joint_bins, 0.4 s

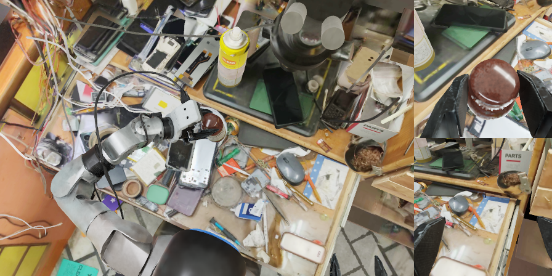R joints 17 -15 -72 -38 20 47 83, 163 -288 135, 90 35 -26, 35 -93 -5, 82. L joints -26 71 -12 -22 -64 37 -22, 322 114 116, 59 -69 -43, -75 -66 3, 41. Camera 95 25 914, 23 10 -97, 41 -91 0

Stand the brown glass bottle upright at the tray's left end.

128 128 128 128 128 128 128 255 188 150 176 128 115 110 128 0
